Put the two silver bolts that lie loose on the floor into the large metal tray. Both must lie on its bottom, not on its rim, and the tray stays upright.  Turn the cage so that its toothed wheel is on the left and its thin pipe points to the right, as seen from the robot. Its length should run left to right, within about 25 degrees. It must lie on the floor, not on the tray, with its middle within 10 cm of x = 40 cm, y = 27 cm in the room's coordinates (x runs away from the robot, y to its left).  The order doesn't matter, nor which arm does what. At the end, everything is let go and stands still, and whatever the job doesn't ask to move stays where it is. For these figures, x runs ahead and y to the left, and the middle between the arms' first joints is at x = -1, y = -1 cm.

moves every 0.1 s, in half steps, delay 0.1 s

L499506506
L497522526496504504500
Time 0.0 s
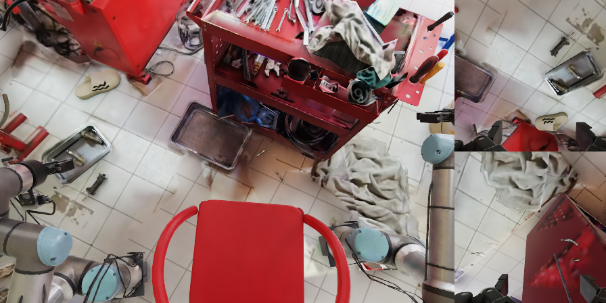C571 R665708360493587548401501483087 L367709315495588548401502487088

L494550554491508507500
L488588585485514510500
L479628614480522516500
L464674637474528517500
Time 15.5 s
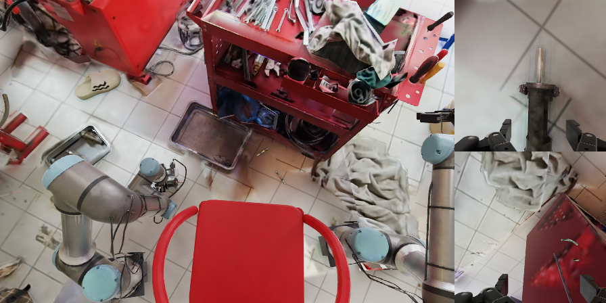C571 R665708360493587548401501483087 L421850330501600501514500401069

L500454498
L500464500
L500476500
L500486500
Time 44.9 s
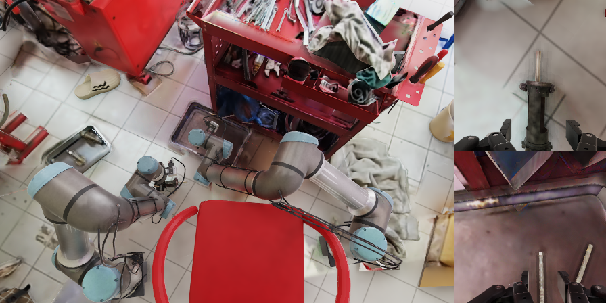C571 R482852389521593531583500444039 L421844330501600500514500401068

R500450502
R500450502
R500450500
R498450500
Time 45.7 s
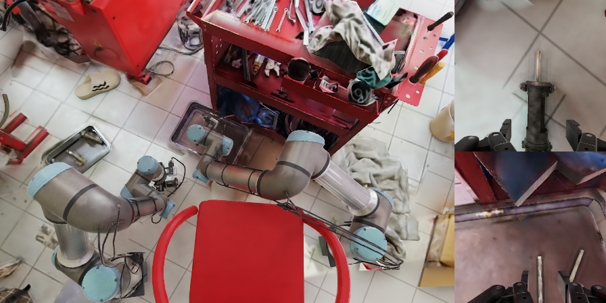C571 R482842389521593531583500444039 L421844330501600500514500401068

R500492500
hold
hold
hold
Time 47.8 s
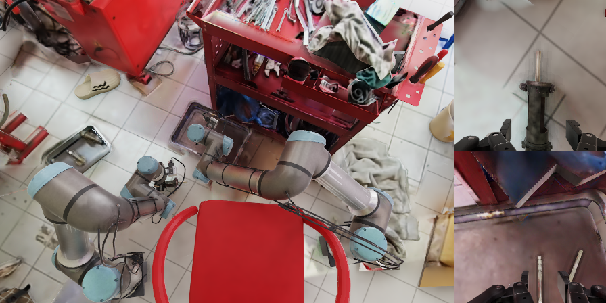C571 R482841389521593531583500444039 L421844330501600500514500401068

done
